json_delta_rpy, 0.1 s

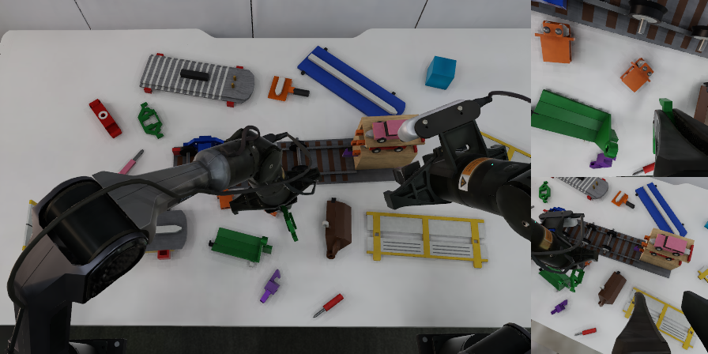R 250 -208 288, 49 20 -85, 38 -92 1, 41. L 274 -28 77, 0 -21 -98, 29 -93 20, 8. Camera 11 5 845, 38 0 -92, -2 -100 -1

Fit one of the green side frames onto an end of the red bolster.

{"right": {"position": {"x": -1.7, "y": 26.8, "z": -10.3}, "rotation": {"roll": -0.9, "pitch": 1.5, "yaw": 4.6}, "grip": 0.40}, "left": {"position": {"x": -4.3, "y": 10.4, "z": 3.1}, "rotation": {"roll": -1.4, "pitch": 4.4, "yaw": 5.0}, "grip": 0.00}}
